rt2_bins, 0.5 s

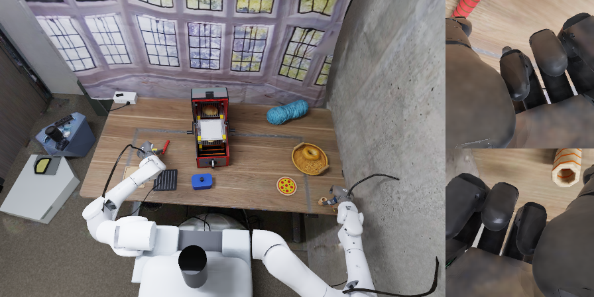R 325 -600 91, 1 3 -100, -79 61 1, 59, tips -51 -130 238, -49 -202 239, -15 -137 142, 7 -135 145, 23 -142 130. L 584 331 72, 41 -21 -89, 42 91 -2, 43, tips -40 138 232, -40 193 233, -12 139 145, 10 140 147, 28 145 133. Camera -161 -49 1350, 52 0 -86, 4 -100 2

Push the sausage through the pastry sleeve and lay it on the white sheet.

0 125 122 125 123 130 128 88 128 128 128 128 128 128 128 128 128 128 128 128 128 128 128 128 130 127 133 129 129 141 128 128 128 128 128 128 128 128 128 128 128 128 128 128 128
